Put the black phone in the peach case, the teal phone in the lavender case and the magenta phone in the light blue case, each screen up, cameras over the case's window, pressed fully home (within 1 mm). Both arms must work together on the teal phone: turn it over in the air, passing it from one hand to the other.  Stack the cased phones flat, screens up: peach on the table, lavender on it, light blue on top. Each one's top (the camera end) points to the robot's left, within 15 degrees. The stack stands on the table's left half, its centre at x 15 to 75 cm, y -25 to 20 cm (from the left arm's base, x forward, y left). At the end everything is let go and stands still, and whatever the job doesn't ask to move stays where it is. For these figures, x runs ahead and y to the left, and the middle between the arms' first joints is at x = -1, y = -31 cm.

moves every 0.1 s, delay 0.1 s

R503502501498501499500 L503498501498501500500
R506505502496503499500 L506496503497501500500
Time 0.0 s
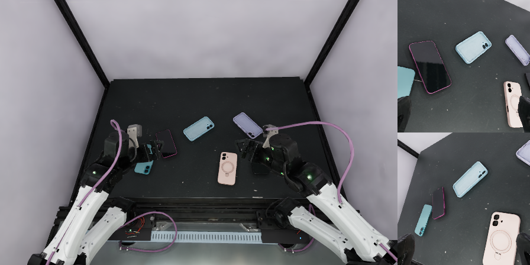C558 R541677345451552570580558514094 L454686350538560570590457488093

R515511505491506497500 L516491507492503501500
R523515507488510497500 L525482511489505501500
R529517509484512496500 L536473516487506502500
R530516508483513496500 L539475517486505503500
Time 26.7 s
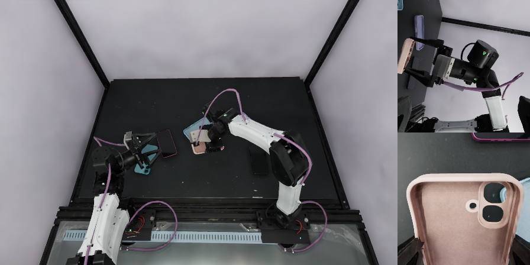C558 R503715363458590506473481594076 L461681348582505557496401515093

R509513495502484486500
R510514494502483485500
R509513494501485487500
R508511494500489490500
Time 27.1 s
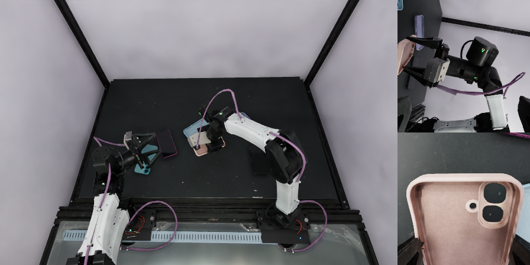C558 R504717363468595504454480587076 L461681348582505557496401515093

R507509495498494493500
R506507496498498495500
R504506496498499496500
R503507496497500497500
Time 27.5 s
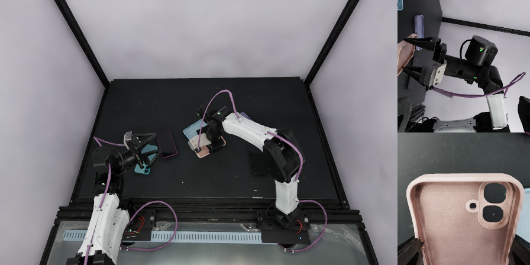C558 R506718363472596503447482583076 L461681348582505557496401515093

R503506496497500498500
R501504497
R500501498
hold
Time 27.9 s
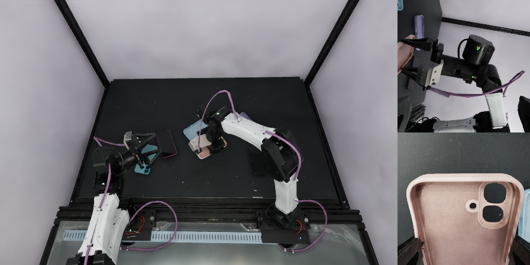C558 R506720362475597501446485583076 L461681348582505557496401515093

hold
hold
R501502500501493496500
R503505499502486492500
R506508499503479488500
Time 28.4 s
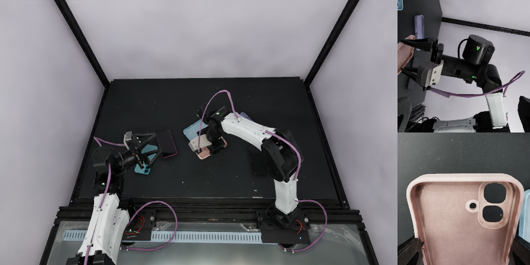C558 R506720362475597501444485582076 L461681348582505557496401515093

R510511497503476485500
R513512497502475484500
R514511497501474483500
R514517498501477485500
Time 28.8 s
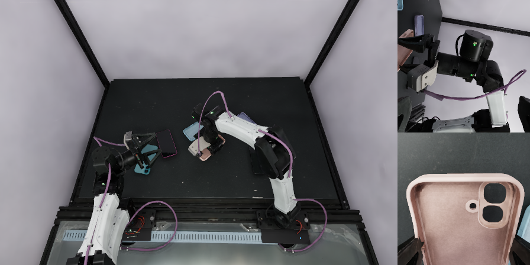C558 R506722362484599500429489570076 L461681348582505557496401515093

R513521497500481487500
R513522496500485490500
R511521497499490492500
R510519497499494495500
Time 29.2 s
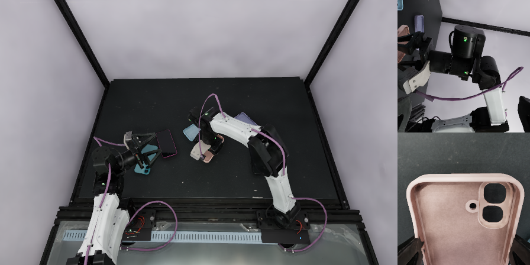C558 R508726362495600499416497554076 L461681348582505557496401515093

R509519497499497496500
R508519497499498496500
R508519497499499497500
R507519497499499497500
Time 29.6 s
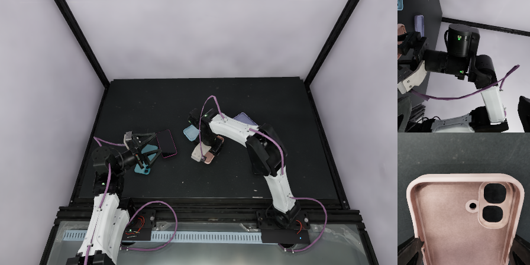C558 R508729362497600498414498551076 L461681348582505557496401515093

R508519496499499497500
R508516497500499497500
R508513497500499497500
R508511497499499497500
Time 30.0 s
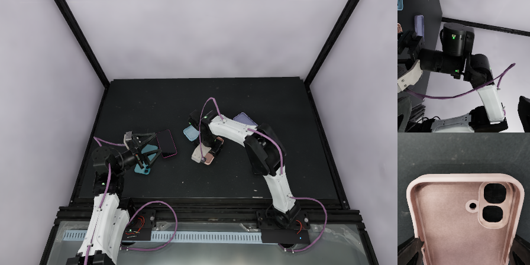C558 R509732362497600498414498551076 L461681348582505557496401515093

R507509497499499497500
R507509496499500497500
R508508496499500497500
R507507496499500497500
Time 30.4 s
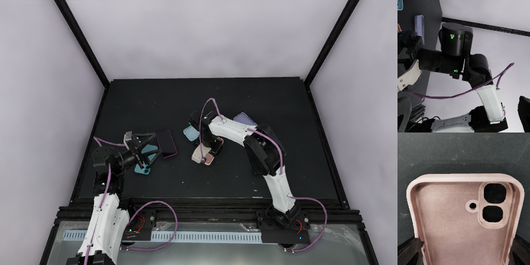C558 R509733362497600498414498550076 L461681348582505557496401515093

R505505497
R502502499
hold
hold
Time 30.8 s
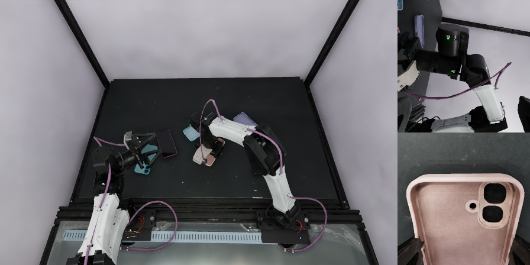C558 R510734362499600498414500550076 L461681348582505557496401515093

hold
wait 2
R500500500500500500519
R500500500500500500519
R500500500500500500514
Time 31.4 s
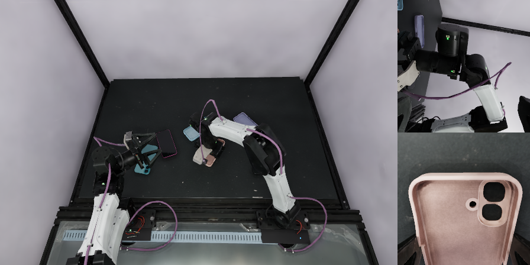C558 R510734361499600498414500550079 L461681348582505557496401515093

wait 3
R500491500
R500482500
R500477500
R499472501
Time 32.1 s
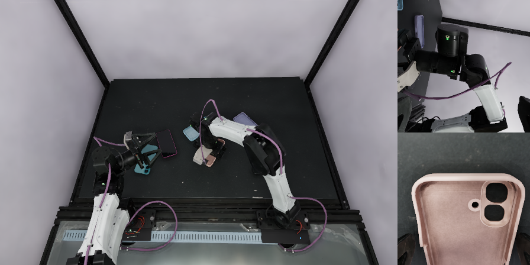C558 R511734361500600497414501550093 L461681348582505557496401515093

R502468502501506501500
R507466502502512502500
R513469501502520502500
R517470502503526502500
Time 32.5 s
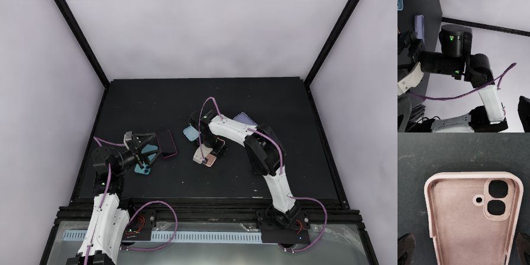C558 R511731360502600495414504551093 L461681348582505557496401515093

R521473503503531503500
R526479502502533502500
R527483502501534501500
R524483503502534502500
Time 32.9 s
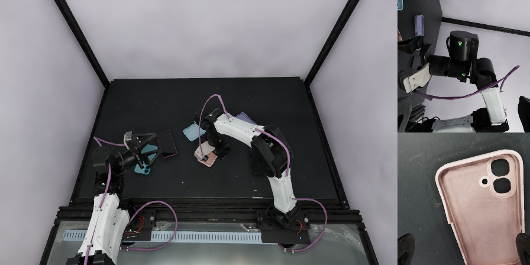C558 R515727360500600496427503569093 L461681348582505557496401515093

R522483504503535502500
R523482504503535502500
R522482505504535503500
R521482505504535503500
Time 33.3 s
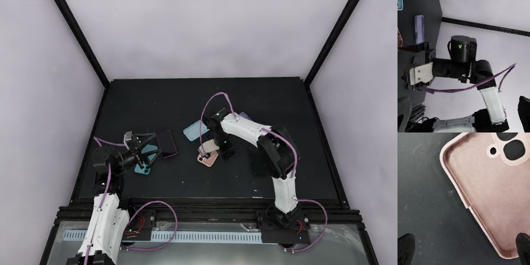C558 R522726359502600495453505588093 L461681348582505557496401515093

R521483505504535503500
R520483506505534503500
R521484506505534503500
R521485506505534503500
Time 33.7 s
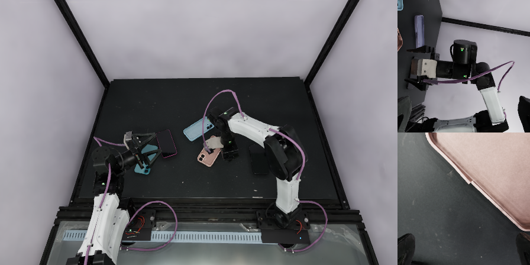C558 R528725359501600495480505598093 L461681348582505557496401515093

R521485506505535503500
R520485506505535503500
R520485506504535503500
R520485506504535502500
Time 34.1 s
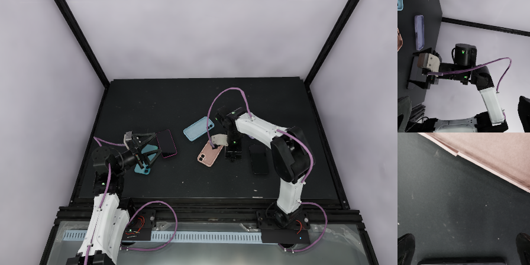C558 R534725359501600496505504600093 L461681348582505557496401515093

R521485506504534502500
R522486504504534502500
R522486503504534502500
R522486503504534502500
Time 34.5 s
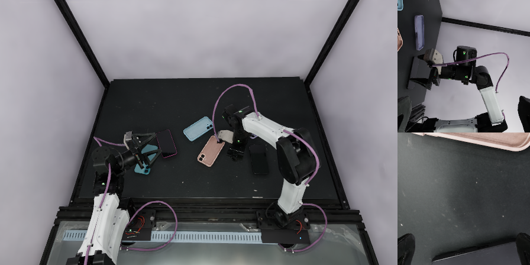C558 R539724359500600496533503594093 L461681348582505557496401515093

R521486504504534502500
R522486503504534502500
R522487503504535502500
R522487502504535502500
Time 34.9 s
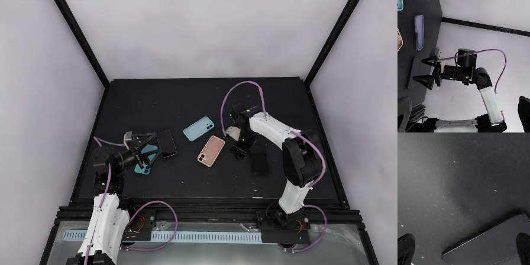C558 R545723360500600497559503581093 L461681348582505557496401515093

R522487503504534502500
R522487503504534501500
R522487503504534501500
R522488502503534501500
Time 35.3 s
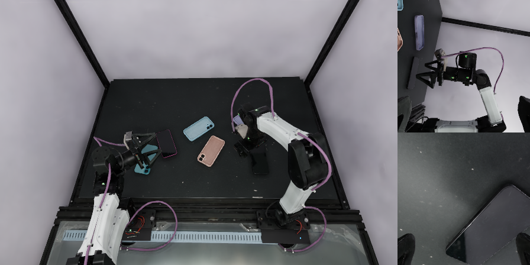C558 R552722360500600498582501558093 L461681348582505557496401515093

R523488501503534501500
R522488500503531501500
R518489499503526501500
R515489499503522501500
